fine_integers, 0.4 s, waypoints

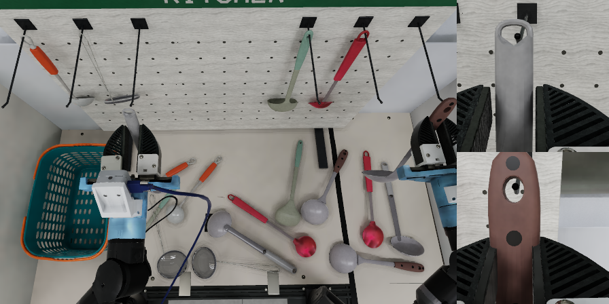R 363 -387 522, 100 -1 -5, -1 -100 0, 18. L 357 163 524, 100 0 5, 0 -100 0, 24. Camera 148 4 1021, 32 -2 -95, -2 -100 1
36317,-38677,52204,22726,-171,21589,1816,35728,16347,52400,-21653,-36,-22750,2368

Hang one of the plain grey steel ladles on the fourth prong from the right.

37493,-38809,51854,23011,4,21580,0,35744,16348,52371,-21654,-42,-22750,0
